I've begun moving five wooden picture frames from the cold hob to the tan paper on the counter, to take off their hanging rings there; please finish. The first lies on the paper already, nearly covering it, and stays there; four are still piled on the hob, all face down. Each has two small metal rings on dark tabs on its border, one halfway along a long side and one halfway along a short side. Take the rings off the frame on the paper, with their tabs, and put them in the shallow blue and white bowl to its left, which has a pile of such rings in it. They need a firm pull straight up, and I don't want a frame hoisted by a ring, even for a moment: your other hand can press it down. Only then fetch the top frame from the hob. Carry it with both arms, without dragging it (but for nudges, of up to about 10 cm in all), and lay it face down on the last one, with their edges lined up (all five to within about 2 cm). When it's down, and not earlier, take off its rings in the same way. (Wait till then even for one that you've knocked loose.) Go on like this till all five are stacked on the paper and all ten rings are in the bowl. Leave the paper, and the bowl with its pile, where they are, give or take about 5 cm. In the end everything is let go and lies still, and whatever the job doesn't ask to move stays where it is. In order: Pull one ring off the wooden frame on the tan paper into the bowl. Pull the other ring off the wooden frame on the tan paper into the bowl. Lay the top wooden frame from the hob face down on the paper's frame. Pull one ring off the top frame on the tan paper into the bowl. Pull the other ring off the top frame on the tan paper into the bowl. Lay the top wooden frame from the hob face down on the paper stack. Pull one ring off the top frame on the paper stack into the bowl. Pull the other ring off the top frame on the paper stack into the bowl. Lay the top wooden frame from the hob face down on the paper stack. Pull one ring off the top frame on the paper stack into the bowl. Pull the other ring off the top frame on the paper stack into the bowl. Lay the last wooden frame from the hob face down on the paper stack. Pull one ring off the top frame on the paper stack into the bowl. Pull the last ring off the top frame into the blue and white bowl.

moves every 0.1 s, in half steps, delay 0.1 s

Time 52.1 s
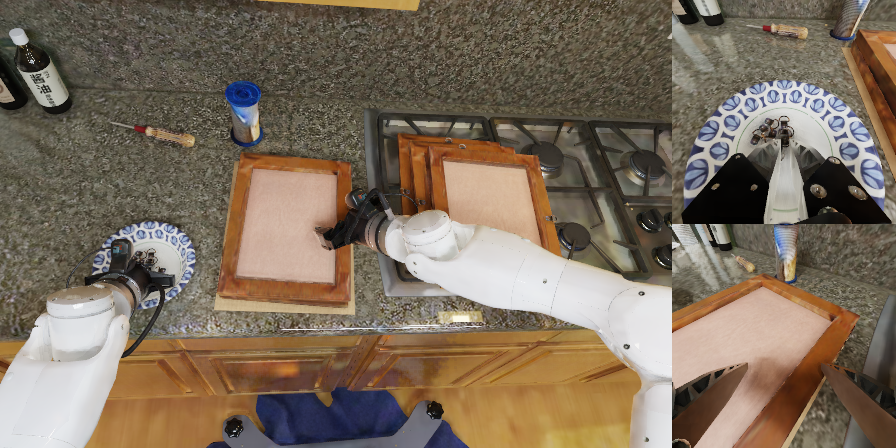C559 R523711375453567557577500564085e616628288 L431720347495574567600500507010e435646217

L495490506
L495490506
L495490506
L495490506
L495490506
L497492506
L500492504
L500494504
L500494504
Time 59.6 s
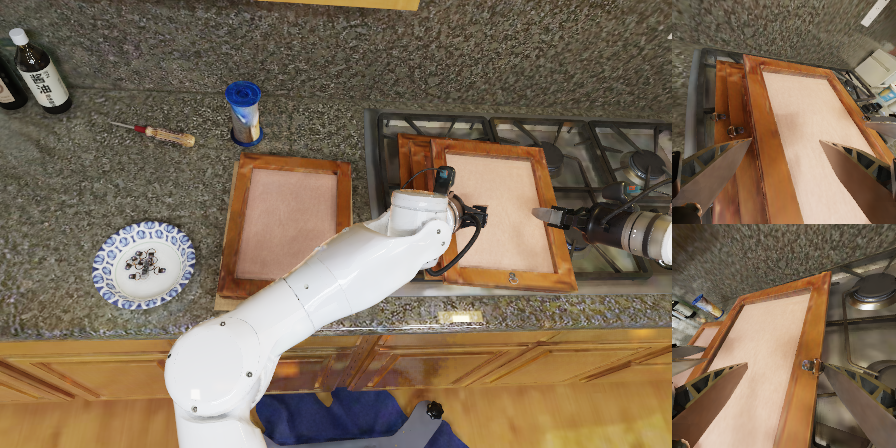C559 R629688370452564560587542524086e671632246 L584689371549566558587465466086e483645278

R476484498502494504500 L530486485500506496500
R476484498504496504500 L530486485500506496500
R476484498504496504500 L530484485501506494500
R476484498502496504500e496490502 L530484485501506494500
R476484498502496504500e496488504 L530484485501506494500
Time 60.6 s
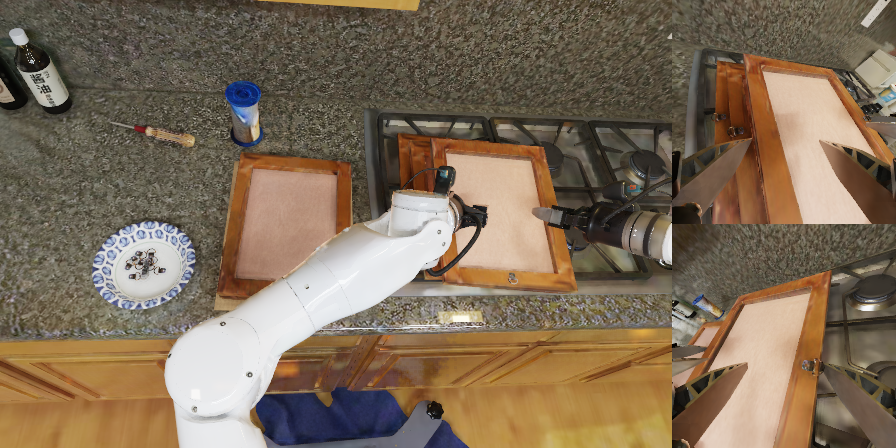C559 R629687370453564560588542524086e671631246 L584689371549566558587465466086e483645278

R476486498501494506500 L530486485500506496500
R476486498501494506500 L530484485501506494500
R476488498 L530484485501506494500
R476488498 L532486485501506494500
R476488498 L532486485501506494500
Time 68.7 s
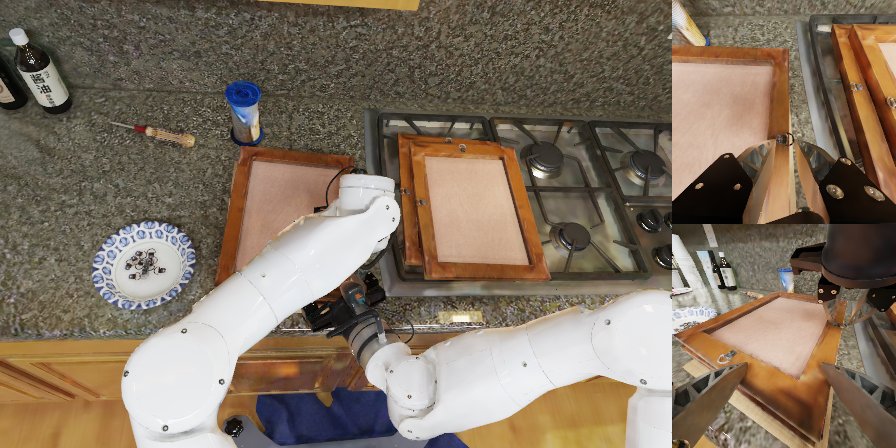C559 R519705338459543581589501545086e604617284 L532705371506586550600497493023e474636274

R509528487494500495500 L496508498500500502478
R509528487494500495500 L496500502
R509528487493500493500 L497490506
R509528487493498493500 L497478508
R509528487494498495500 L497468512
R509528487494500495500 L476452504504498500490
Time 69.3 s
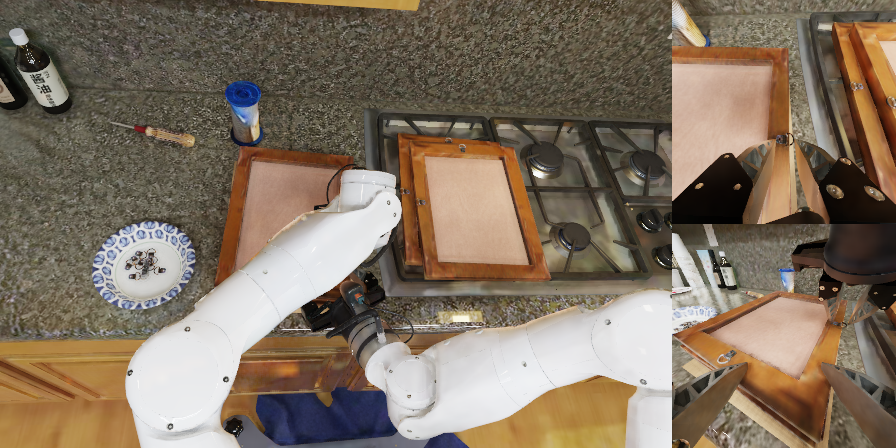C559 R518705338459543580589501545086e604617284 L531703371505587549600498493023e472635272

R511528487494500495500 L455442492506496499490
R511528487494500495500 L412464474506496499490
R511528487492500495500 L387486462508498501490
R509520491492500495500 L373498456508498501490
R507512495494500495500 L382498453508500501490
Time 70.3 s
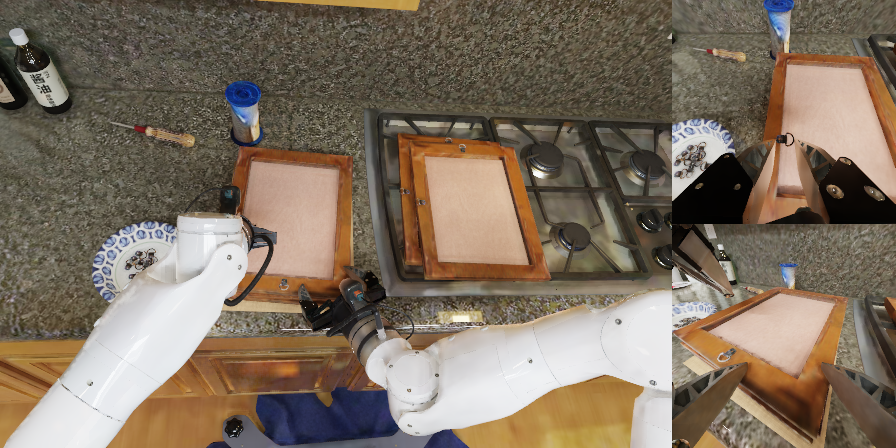C559 R519705338460547579589500546086e606615284 L471696354499580560600500501023e440640236

L377514459508496501490
R502500500 L385542461506496499490
L393566466506496499490
L410586470504494498490
L424592473504496498490
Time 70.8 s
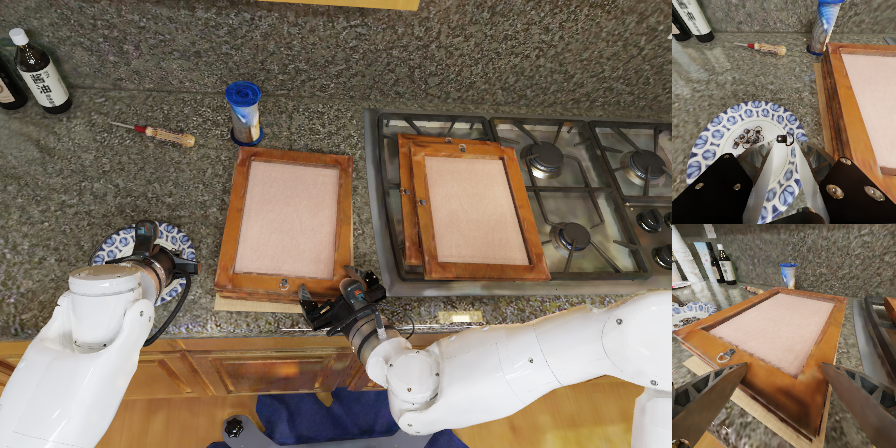C559 R519705338460547579589500545086e606615284 L441708345496576565600500505023e435646217

L453568482504498500490
L467546485
L492516497
L494506499
hold
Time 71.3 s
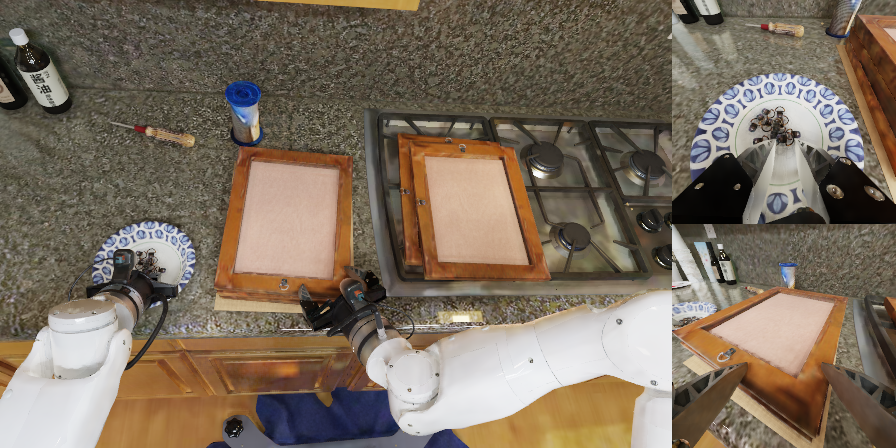C559 R519705338460547578589500545086e606615284 L434719342496575566600500506023e434648212

hold
hold
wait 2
R500486502 L502498500500500500514
R497470506 L502498500500500500511
R485470549492494495500 L510484499500500500508
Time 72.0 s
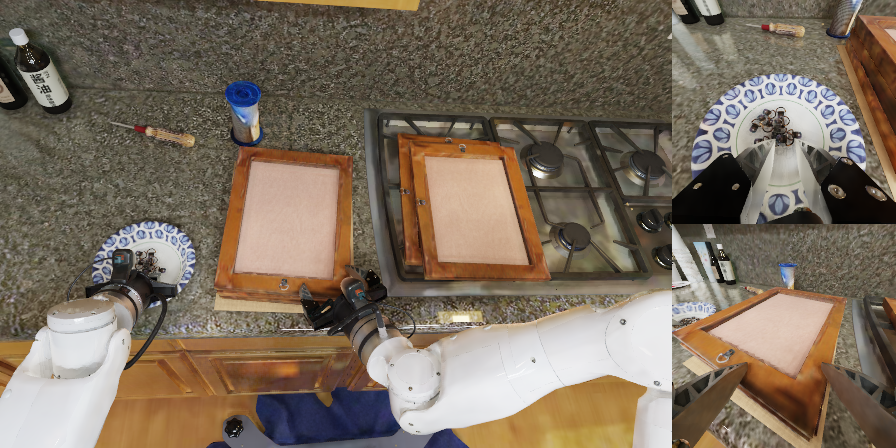C559 R519702338460548578589500545086e607615284 L434719342495574567600500506032e434647212

R474480590483486488500 L518470498500502500500
R474480628477484488500 L542434498498504500500
R469484640475482488500 L559410493496504500500
R476494628481488490500 L591396496498508500500
R476502606485490491500 L609404492498510500500
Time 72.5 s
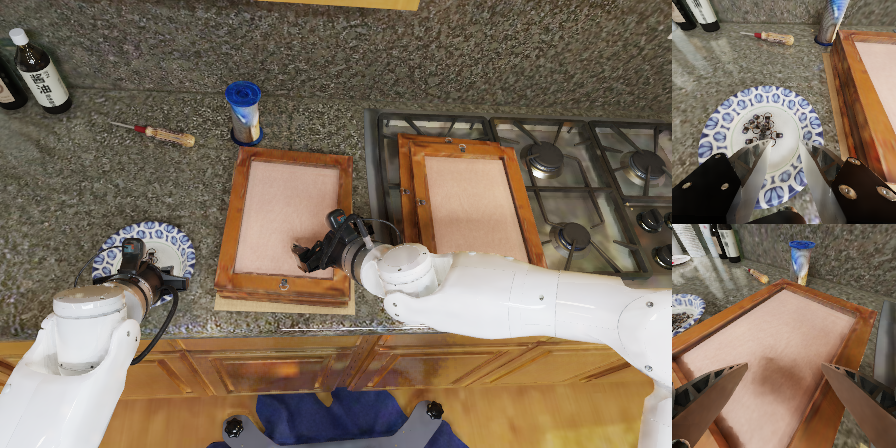C559 R512700365456567559580500560086e607616284 L446704340498578563600500504032e435646214

R483522555491494493500 L627436490498510502500
R492528523 L634464486496510502500
R496526498 L644490481494510501500
R498510498 L640498483496508502500
L632512482496510502500
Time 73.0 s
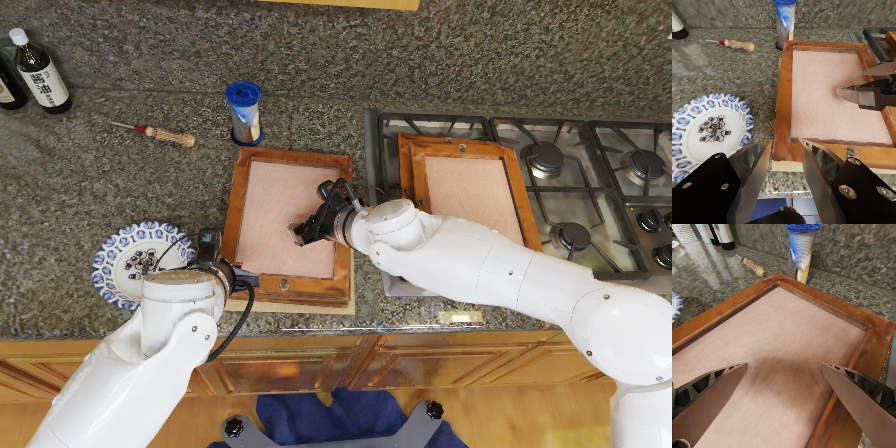C559 R510705373457571555579500562086e601622286 L480696336502580559600499498032e436643224

L618520483496508502500
R496502498 L582520485496506502500e514506549
R496502498 L551518489e509512533
L522504498
L508498499
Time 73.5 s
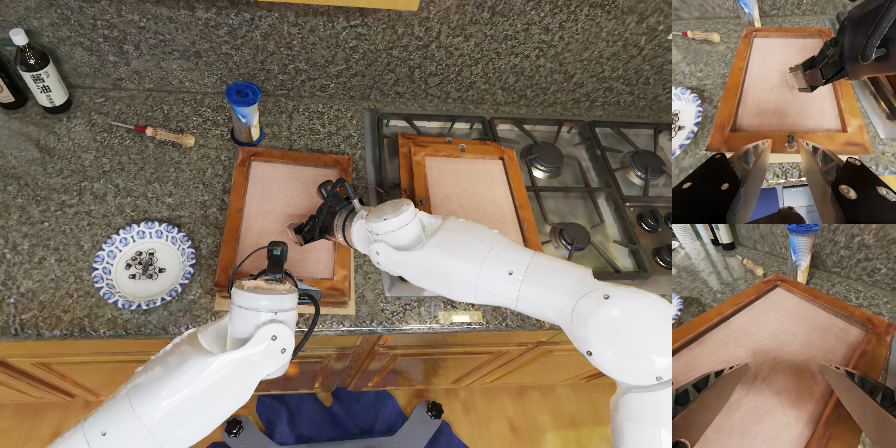C559 R510705373457571555579500562086e601622286 L499700333504582557600500494032e439642235

hold
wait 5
R502508498 L502510498
R504516496 L506520497500498500500
R507524493 L507528495
R511530491 L504528496
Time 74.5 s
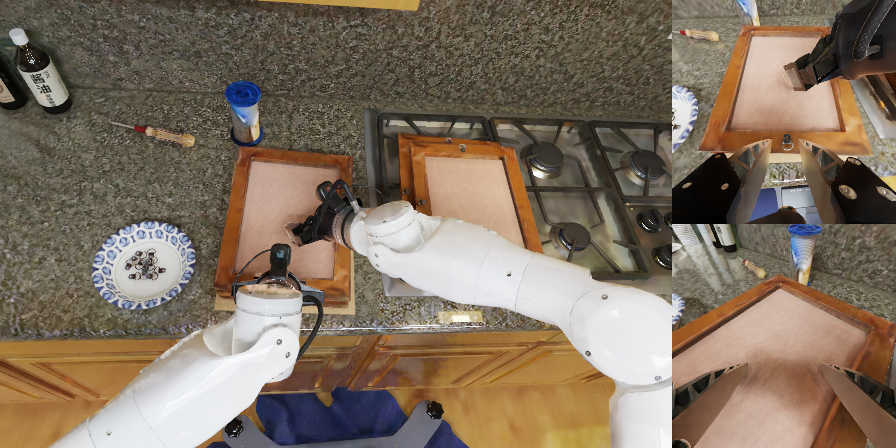C559 R509705373455569556579500562086e601622286 L499702333503582558600500495032e439643235

R511528491 L504524498
R513528491 L502522498
R513528491 L502514498498500500468
R513528491 L502508496498500500468
R513528491 L502506498498500500482
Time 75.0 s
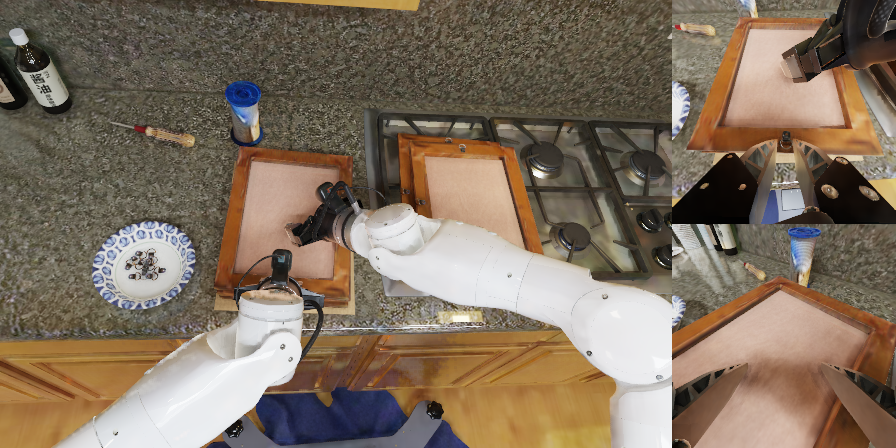C559 R509705373455569557579501562086e601622287 L500705333503581558600500495010e439644236

R513528491 L500508496498500500491
R513528491 L498508496498500500491
R513528491 L500506496498500502491
R513528491 L500498500
R513528491 L500492504
R513528491 L499482506
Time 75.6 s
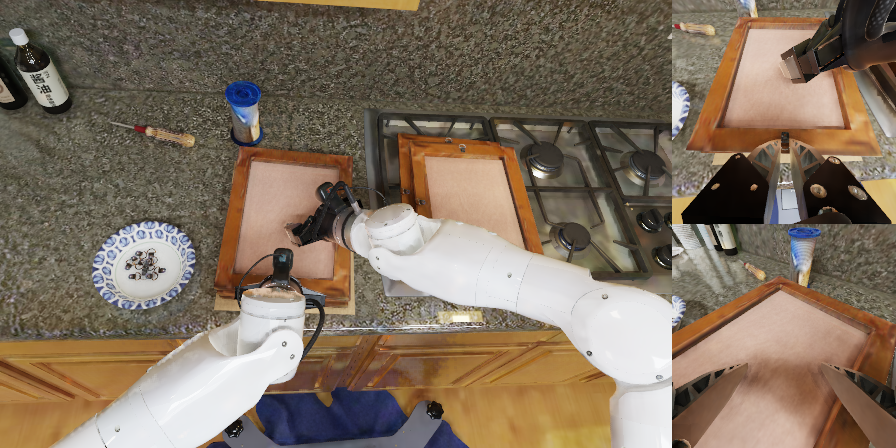C559 R509705373455569557579501562086e601622287 L500705333503582557600500495010e439643236

R513528491 L499472510
R513528491 L483454512504498500491
R513528491 L467446513506496499491
R513528491 L418464521508494499491
R513528491 L383486527506494501491
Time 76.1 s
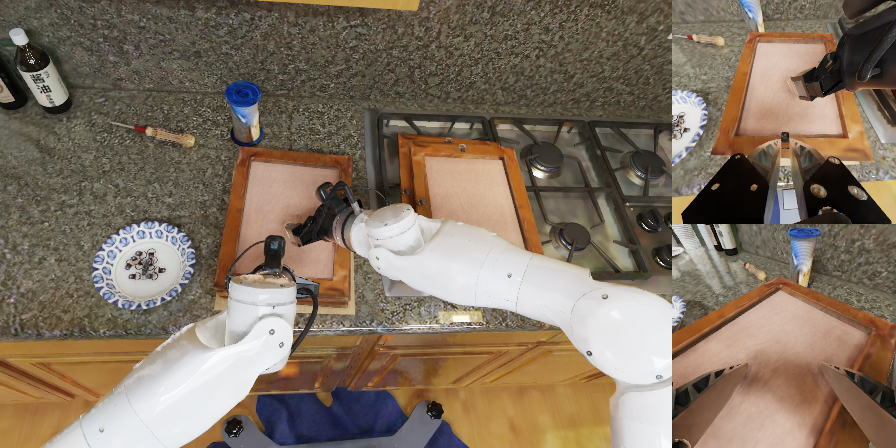C559 R509705373455569557579501562086e601622287 L488696337502580560600500496010e438643231

R511520493 L365502526504492500491
R511512495 L367500526506492499491
R508504497 L365512526504492498491
R506496499 L369522526504492498491
R504496500 L377550523504492498491
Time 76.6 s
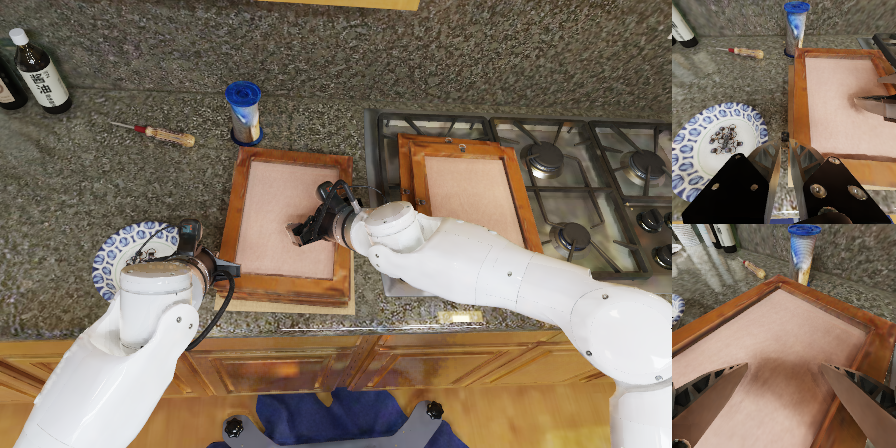C559 R510705372456571556579500562086e601622286 L458697344499577564600501501010e435645220

R502496502 L388576522504492498491
R500496502 L410592516502492498491
L423592511502492500491
R500500500 L449568505
R502502498 L470546503
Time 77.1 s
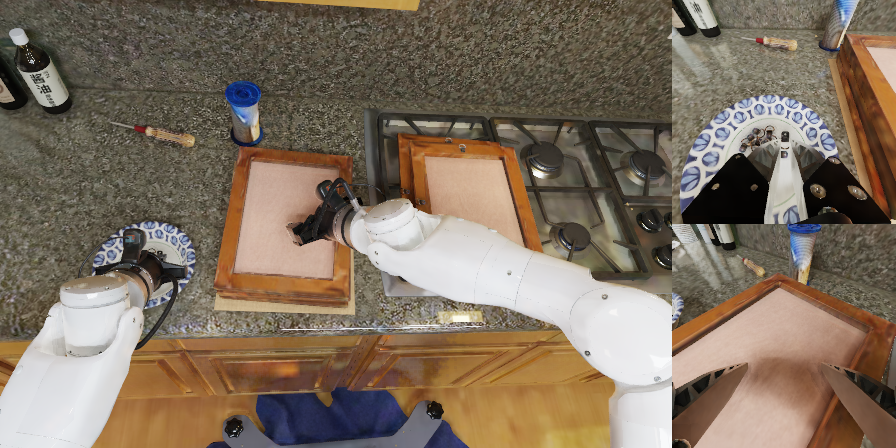C559 R510705373457571555579500562086e600622286 L436716348495575567600501507010e435648218

L491520505
L496510500
hold
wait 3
R502490502 L502502500500500500519
R502478502 L502502500500500500519
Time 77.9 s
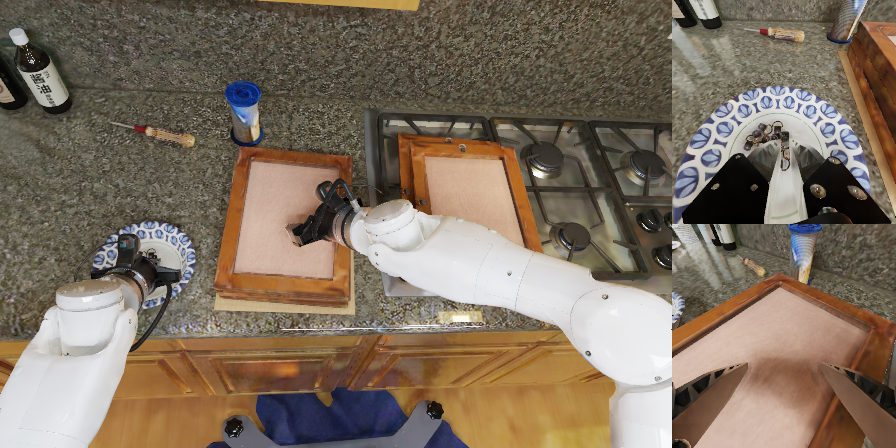C559 R510704372457571555579500562086e602620286 L434718349495574567600500507019e435648219

R506452503 L510488503500502498514
R512430503 L518476504
R548432506501506506500 L539444510503504494500
R584446508499512510500 L557420513501508492500
R608464510497516512500 L580406521503510490500
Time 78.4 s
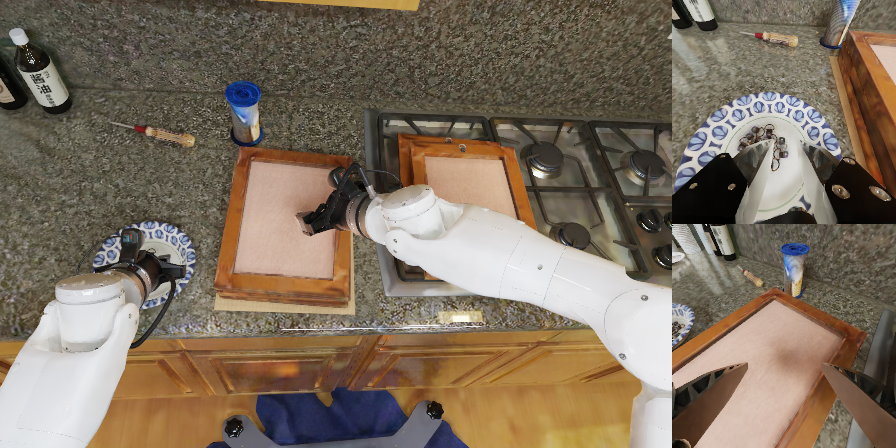C559 R520692373457570556581503559086e610615283 L441710349500575566600496504027e435647220

R611468512497516512500 L594406527503510488500
R614478510495514510500 L612426526503512490540
R612480510497514512500 L620442529503510490540
R614488510497516512500 L628466526501510490540
R614494510497516510500 L628476528501510490525
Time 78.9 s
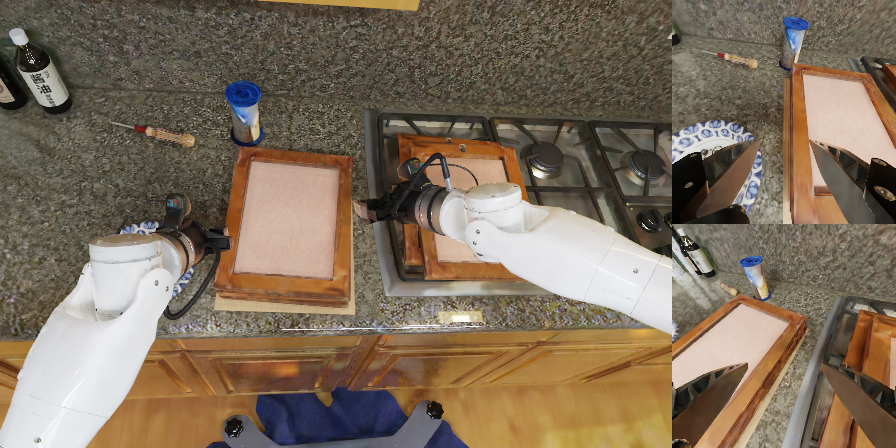C559 R548688375458568560587513547086e632613276 L470693356513574566599486496073e437644230

R614498510497514510500 L630482528501512490512
R612500510497514512500 L630482528503510490500
R616502511497516512500 L628482526501510490500
R614502510497516510500 L628484526501512490500
R614502510497516510500 L624482529501510488500
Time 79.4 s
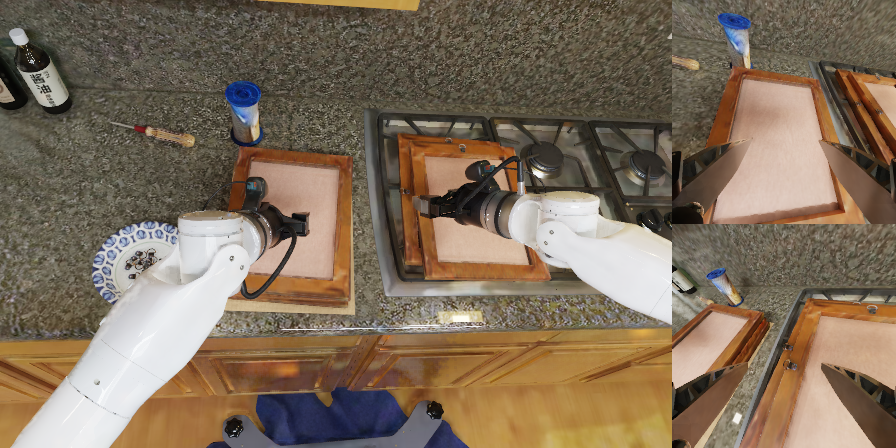C559 R577689377460567563591522534085e649616267 L504690363527571564596476486085e444643245

R614502510497516512500 L624484527501508488500
R616504511497516512500 L624490527501508490500e548514565
R615502513497516510500 L626494526499508490500e554518565
R615502513497516510500 L628496528499508488500
R615500513499516510500 L626498530501510488500
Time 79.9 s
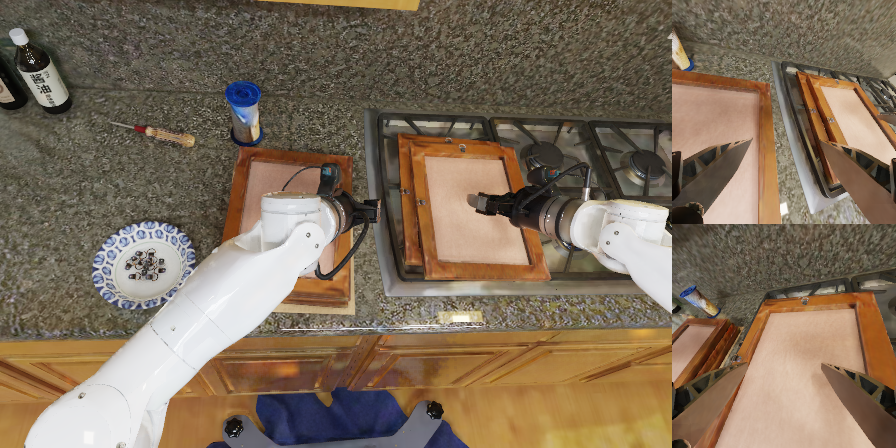C559 R606690379462566565592532521085e660622259 L538687370539568562592467478085e457645262

R601502511499514510500 L624506529501510488500
R585502510497512508500 L622510527499508488500
R556500507500508504500 L610512526499506490500
R536500503500504502500 L598514525501506490500e569530536
R516500501 L565512518501504494500e548528522
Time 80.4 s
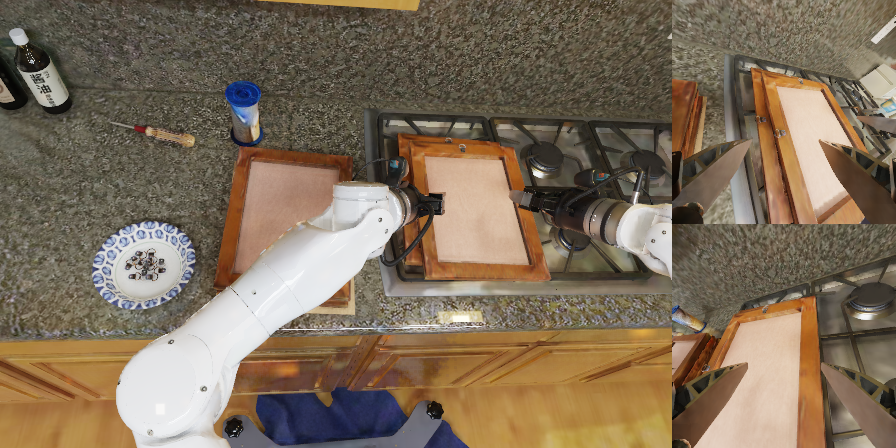C559 R624691381464565567592537513085e665626255 L570690377551563559586459470085e473648274

R508498503 L539506510499502494500
L515496509
L504500502
hold
hold
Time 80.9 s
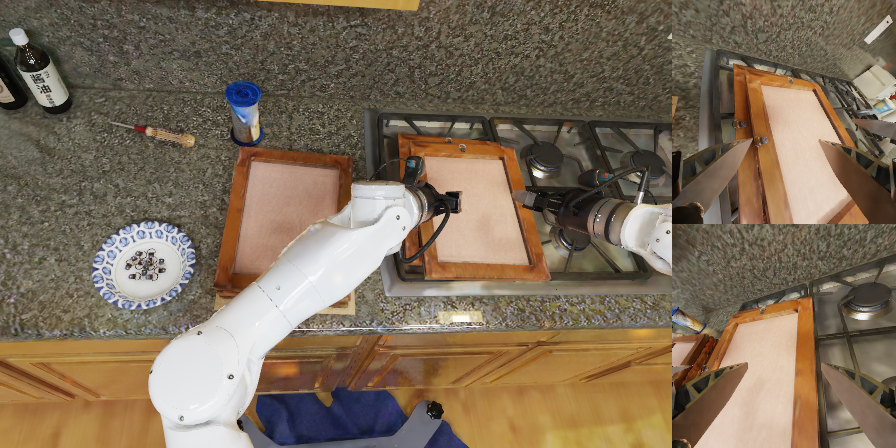C559 R625691381464565568592537513085e665626255 L574691378553562558585456470085e478651276

hold
R500510502 L502512502
R498522502 L502526502500502500500
R498536500 L500542500
R496544500 L498550500
R490540497 L508540499
R486530499 L516526499
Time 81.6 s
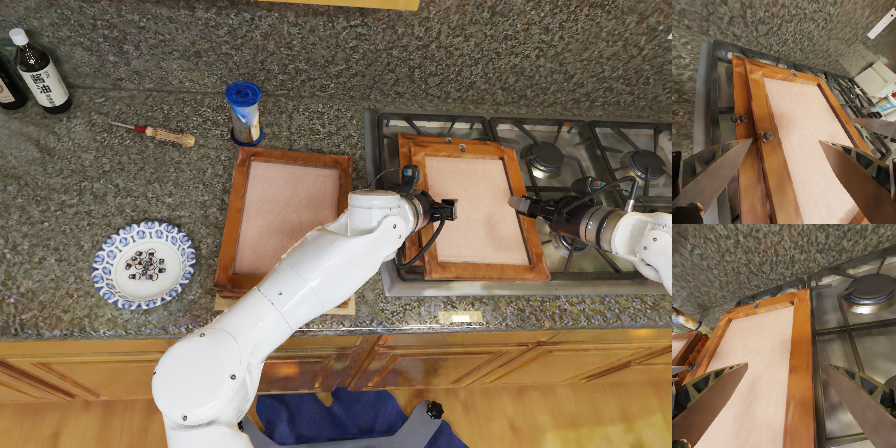C559 R625699381464564568592538512085e665628256 L575699378553562558584456469085e479654276

R480514498 L524510496
R474504498 L523506492
R472496497 L525506488
R468494497 L532506483
R468494495 L530504481
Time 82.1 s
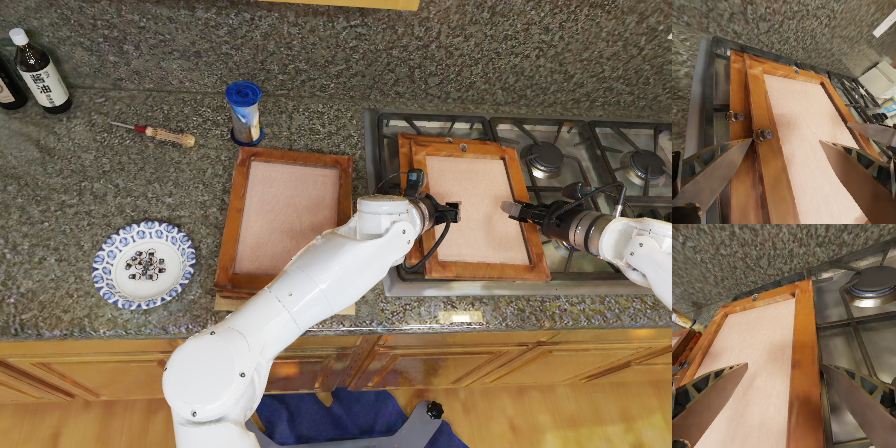C559 R623701381467565569593536511086e664628257 L577700379551562560586457471086e481655277

R470492497 L528502480496506498500
R470482499500496504500 L528492482496508498500
R470472501500496504500 L528482484498508498500
R470458501502494504500 L528468484498506498500
R472444503504494504500 L529454487500506496500
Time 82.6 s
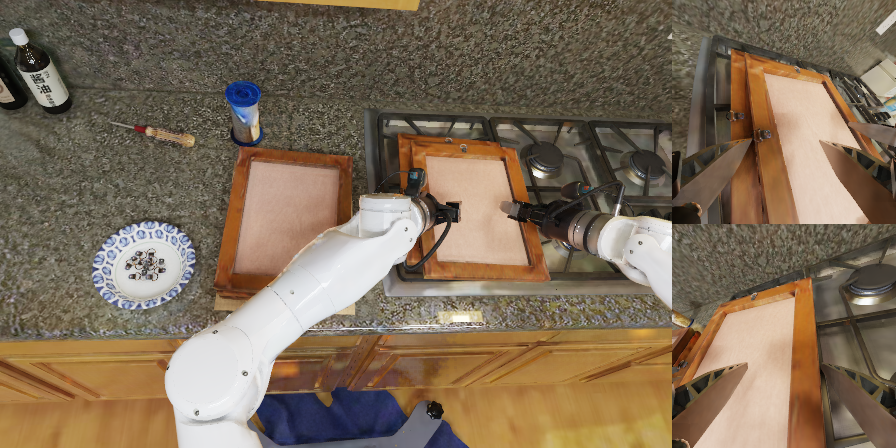C559 R622700380467567567593536510086e664627257 L577700379550564558586458472086e482654278

R473442506506496505500 L529448489503506494500e508496503
R473450506504496504500 L529454487501506494500e508498503
R474466502502496504500 L531470487501506494500
R476476504504496504500 L531480487501506494500
R474478504504496504500 L529482487500504496500
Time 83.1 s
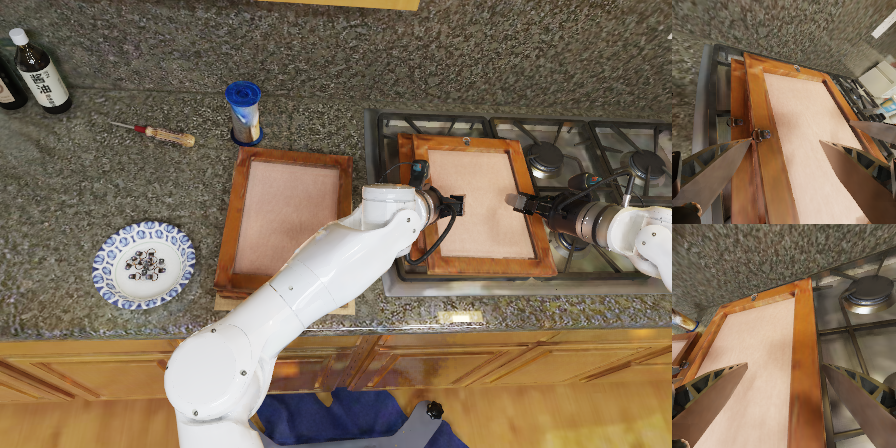C559 R623695381467566567593536510086e664626256 L577695379550564558586458471086e482653278

R474478502504496504500 L529482487500504496500
R472480501504496504500 L529482489500506496500
R474480502504496504500 L529482489501506494500
R474480502504496504500 L531482487503506494500
R474480502504496504500 L531482487503506494500
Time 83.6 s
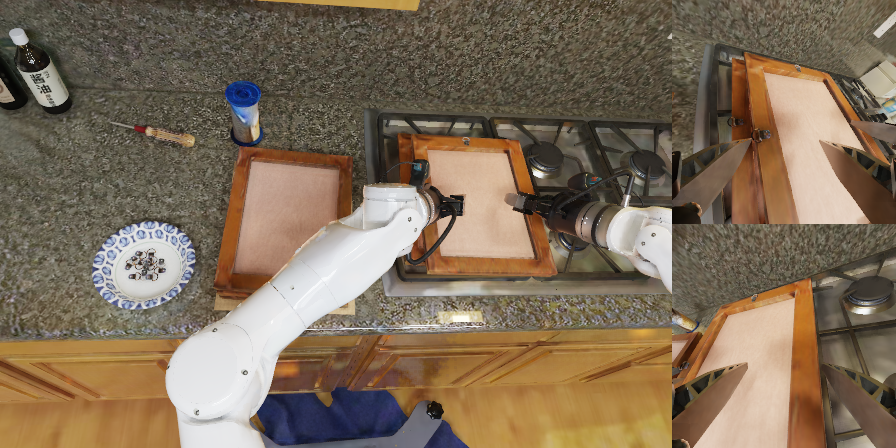C559 R623694381468566568593535510086e664626256 L577694379550564559587459472086e483653278

R474480502504494504500 L530484485501506494500
R474480502504494504500 L530484485501506494500
R474480502501496506500 L530484485501506494500
R474482502501496506500 L530484485501506494500
R472482501504496504500 L529484487501506494500
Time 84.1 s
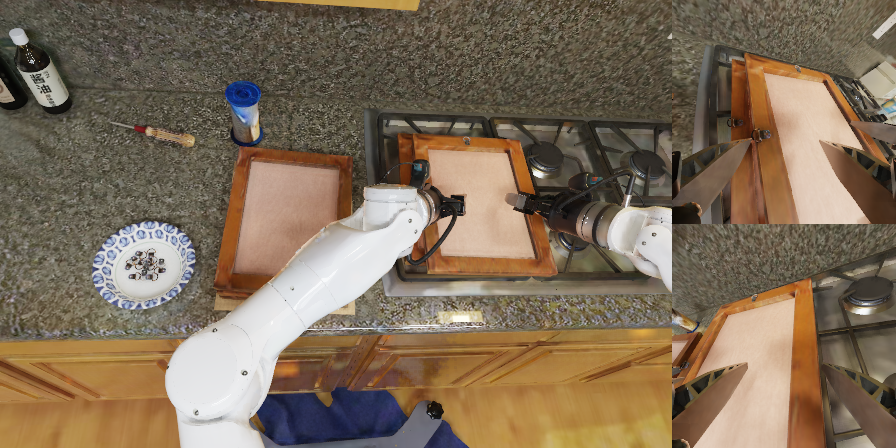C559 R623694381467566568593536510086e664626256 L577694379550564559586459472086e482653278

R472482501504494504500 L529484487501506494500
R472482501502494504500 L529484487501506494500
R472482501502496504500 L529484487500506496500
R472482501504496504500 L527484486500506496500
R472482501504494504500 L527482486501506494500
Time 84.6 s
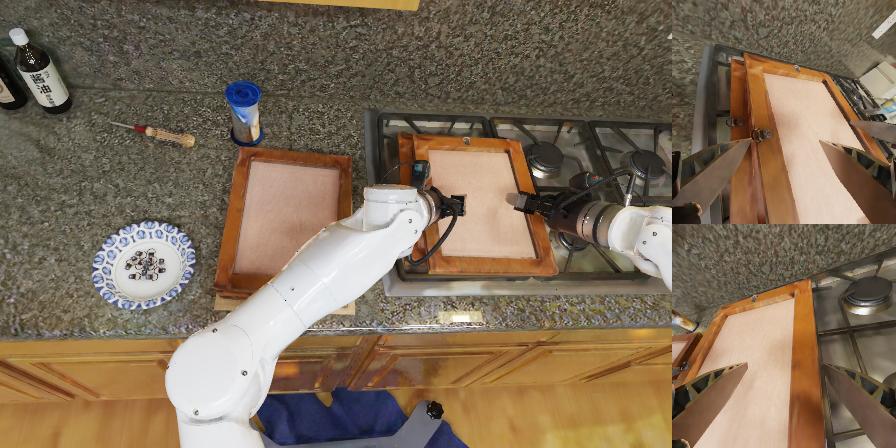C559 R623694381468566568593536510086e664626256 L577694379550564558586459472086e482653278

R472482499504494504500 L529482487501506494500
R464480499502496504500 L519480488501506494500
R454476498502496504500 L509478487501506494500
R428468497504496504500 L483472484500506496500
R410464496504496504500 L465468483500508496500
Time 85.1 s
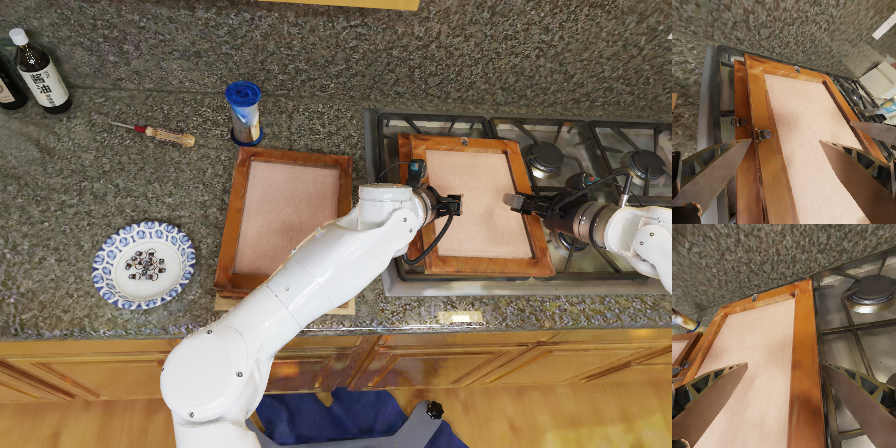C559 R619694381468566568593536509086e663625257 L573694378550564558586458471086e478653276

R386466490504494504500 L439466484503506494500
R373468488504496504500 L427468483503506494500
R365474484 L419478483500506496500
R363482483 L417484482500506496500
R363488481 L417484482502506496500
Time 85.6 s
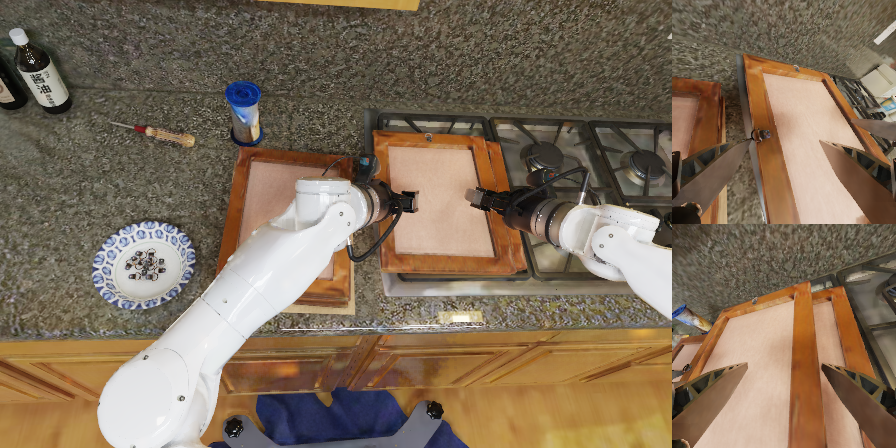C559 R594690378468565569593537508086e657620262 L548691376552564557586458470086e464652268

R363490481502496502500 L417486482502506496500
R365490482 L419486483500508496500
R363490479 L417486484501506494500
R363488479502496502500 L415484488501504494500
R361488479 L413486488501506494500
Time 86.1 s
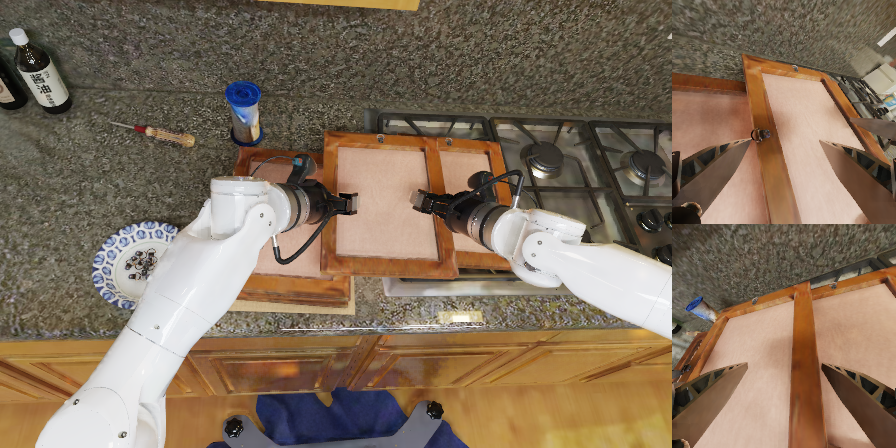C559 R566690375469565569593537506086e643617272 L520691373552564556585458468086e452651257

R363488479 L415484488501506494500
R363486479e428512542 L415482490501504494500e478476474
R365486480502496502500e426522541 L415482490503504494500e484472478
R361486479 L413488490502504496500
R373488480502496504500 L423494491
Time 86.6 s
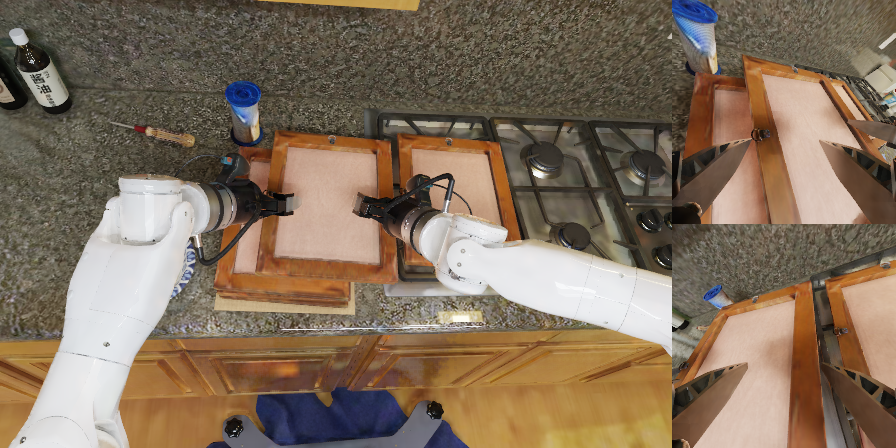C559 R535691371471566569593536505086e625620282 L489692371553564555585458466086e447648250

R387492484 L436492494501504494500
R419510487e456538522 L468506495501504494500
R443524489504496504500e478548522 L492522499500504496500
R467528491 L516524497500506496500e502496502
R475518492 L522518498501504494500e502494502
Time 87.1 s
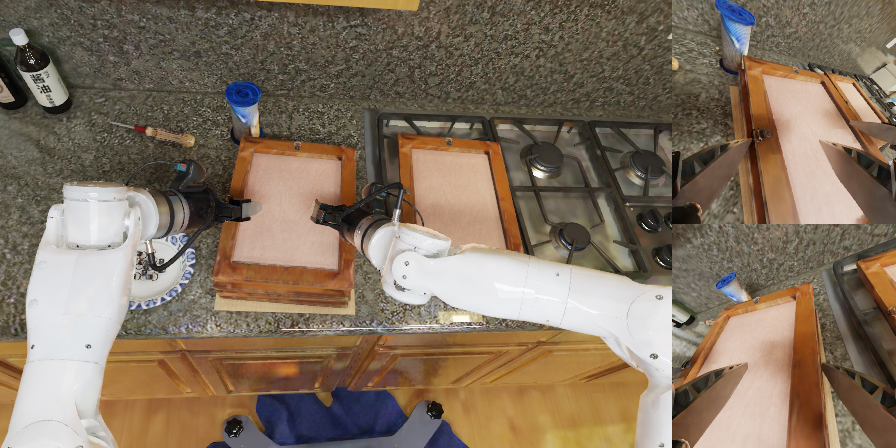C559 R524697370471565570593536505086e615625287 L478698370553564555584458467086e446647249

R479508492 L526510496502506496500
R477508488 L525510492500506496500
R484500495 L513506493500504496500
R492500501e510516503 L502506496498504496500
R504498500e518516502 L492502497
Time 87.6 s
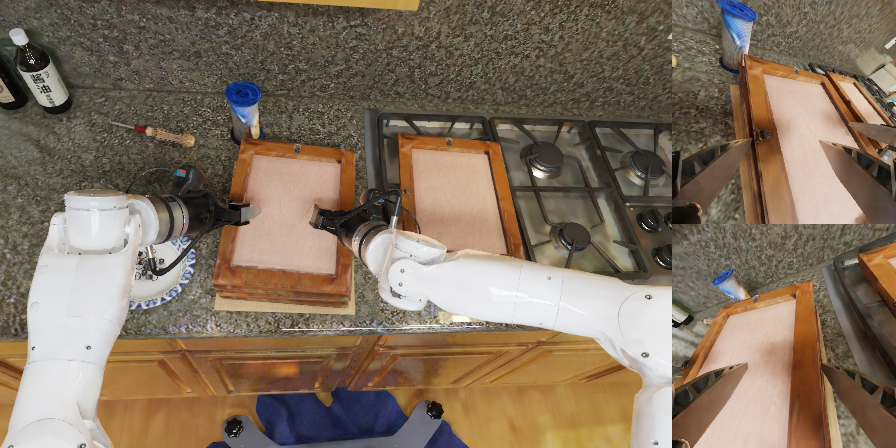C559 R524699370469564570593537507086e616627288 L478699370556562555583457465086e446647250

R514498499 L482498498
R512498499 L484498501
R504498500 L490498503
hold
hold
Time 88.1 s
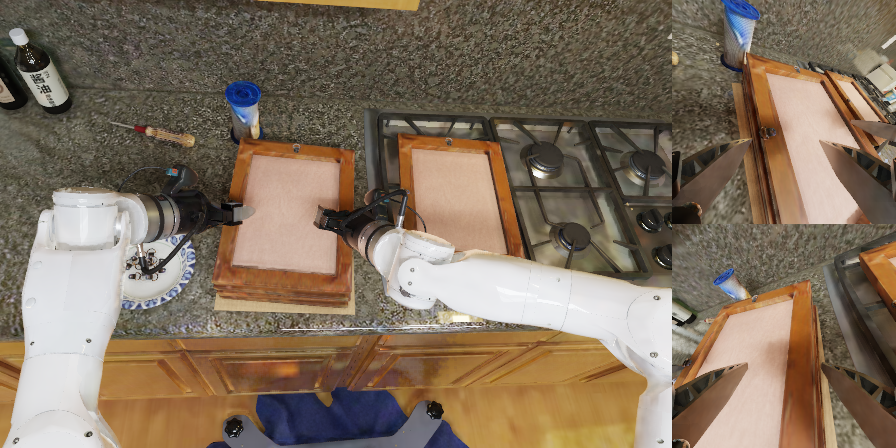C559 R526699370468564570592538508086e619627287 L476698370556563554583456465086e447645251

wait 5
R502486500 L500486500
R502474500 L500472500
R494458501500494496500 L496462504500498502460
R486452503503488492500 L491462505499498506460
R469466509507476485500 L491476509498486524467
R453492508508462477500 L489496511494476540486
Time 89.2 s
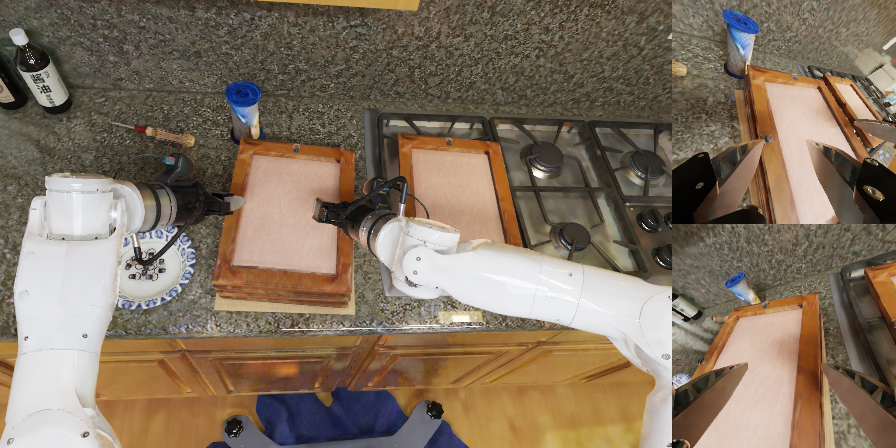C559 R522690370465565567593531519086e617624286 L473693372547568556588463471043e447642251

R451506508508458475500 L504500504494478544495e495476488
R455504510510460475500 L506500505496478546500e506466503
R455504510511460473500 L494512501494476548500
R451504510511458473500 L496514500492478545500
R457518510508470481500 L504506500496488526500
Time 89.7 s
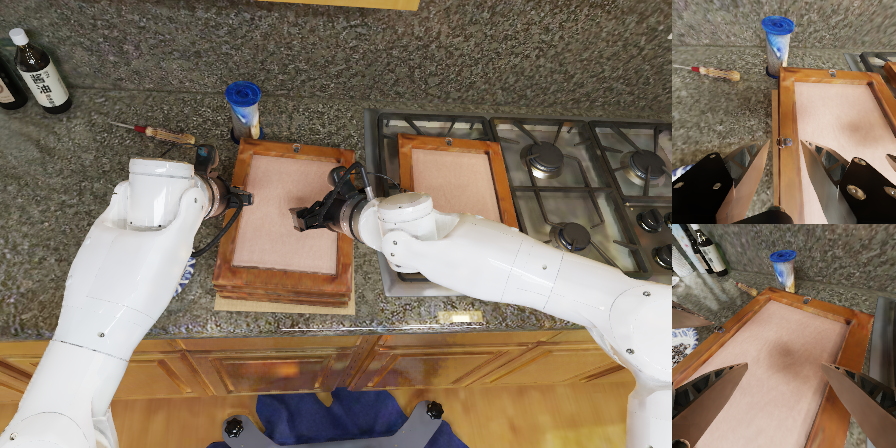C559 R509692372456570556582506557086e607623287 L470694373503582558600500495039e448637251

R465532509505482488500 L506500501499498508500e510472505
R480540502503490494500 L494502499e504470496
R494536499 L494502497
R500520500 L496504498
R500510498
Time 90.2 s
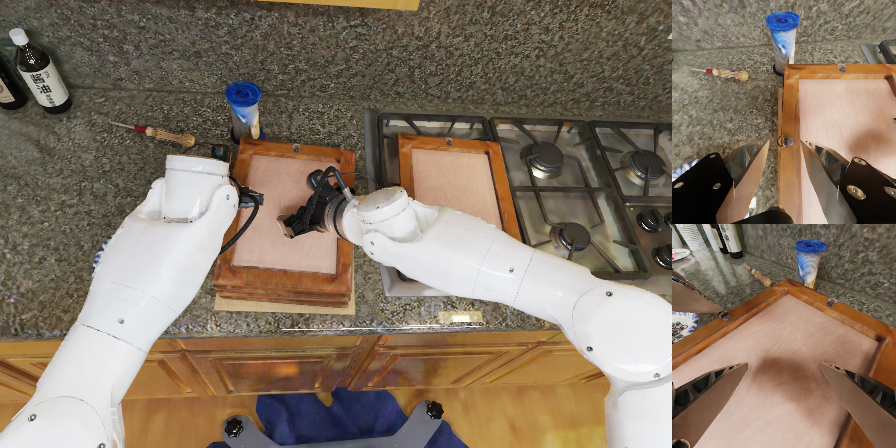C559 R505699373455571555577500563086e601625287 L471694374500582557600503495039e450633253

hold
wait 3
R500510498 L500510498
R502518496 L500522498
R507524495 L500530496
R509530491 L500530496
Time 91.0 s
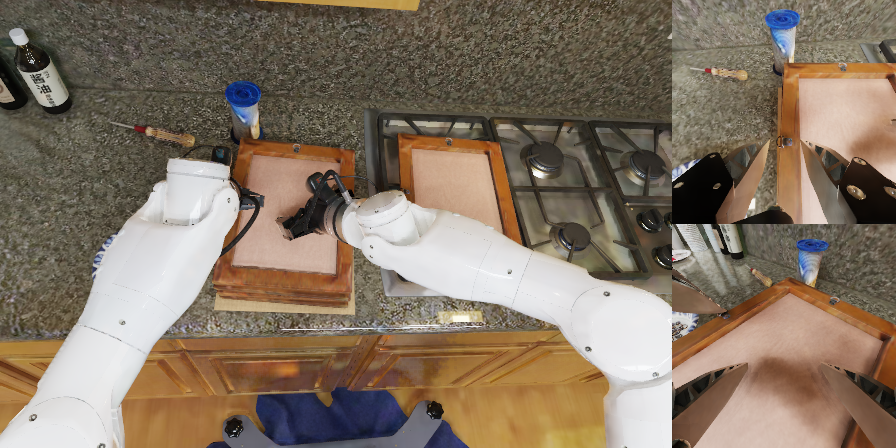C559 R504699373454569556577500564086e601626288 L471697374500582558600503496039e450633253

R511528491 L500524496e500486496
R511528493 L498522496e502482496
R511528493496500496500 L496514498500500502462
R511528493496500496500 L500508498498502500462
R511528491496500496500 L502508496498502500477
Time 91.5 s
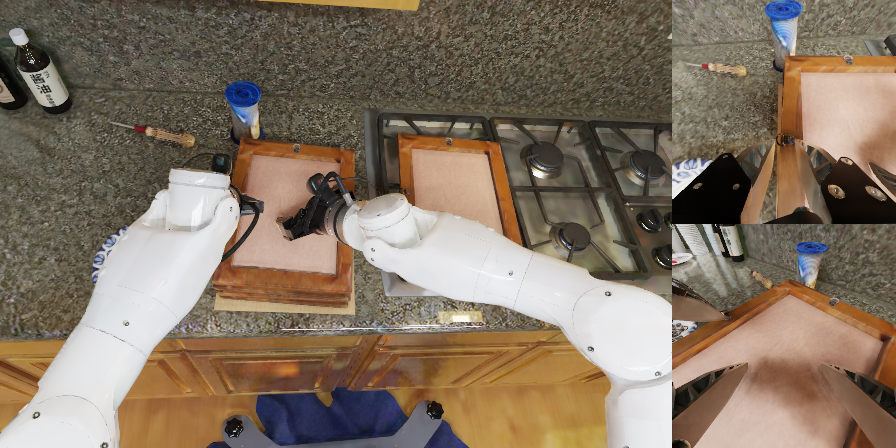C559 R504699373453568556577501564086e602626288 L471700374500581558600503496023e450632253

R511528491494500495500 L503508494498500500478
R511528491494500495500 L503508494498500500478
R511528493496500496500 L502508496498502500478
R509528491496500496500 L502500498
R509528491494500495500 L502492502
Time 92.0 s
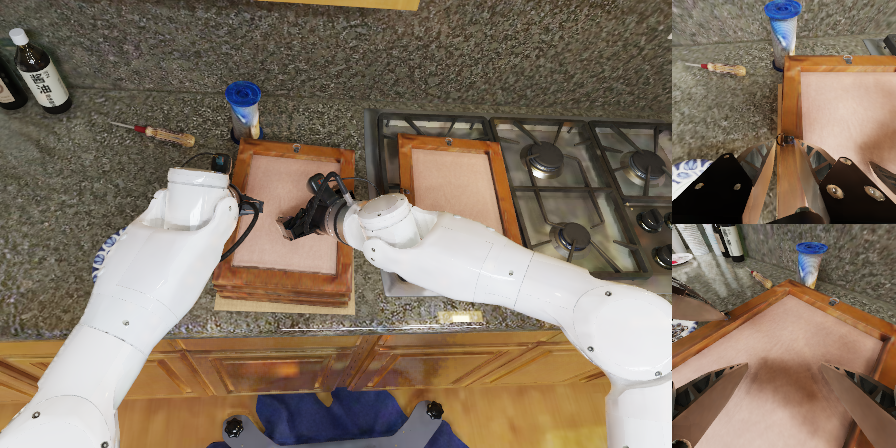C559 R504699373453568556577501564085e602626288 L471700374501582558600502495023e450631253

R511528491494500495500 L503482506
R511528491496500496500 L503472508
R511528491496500496500 L490454497504498498490e499468486
R509528491494500495500 L475440484506496499490e487466467
R509528491495500493500 L433476448506494501490
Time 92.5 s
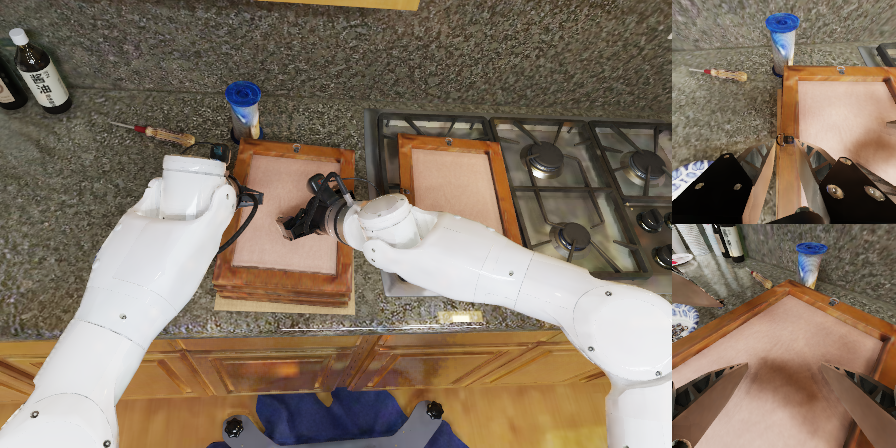C559 R504699373453568556577501564085e602626288 L467690372500580560600502497023e448630246

R511528491494500495500 L409508423506494501490
R509520493496500496500 L405542419504494498490
R507512495496500496500 L420558426506496499490
R504504496496500496500 L420576430506494499490
R502496500 L424586433504494496490
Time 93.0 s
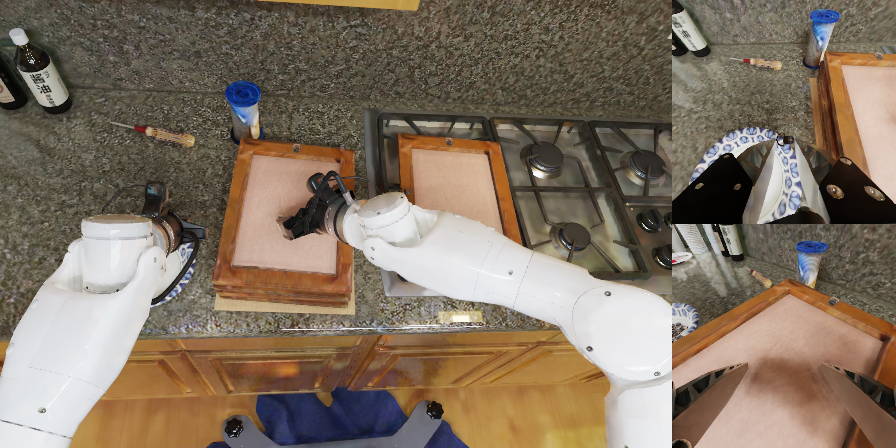C559 R505699373454569555577501564085e601626288 L444700355496576564600502503023e438636228

L437590444504496496490
R500496500 L448588453504496498490
L469566467
L482544478500498498490
R498498500 L491518493
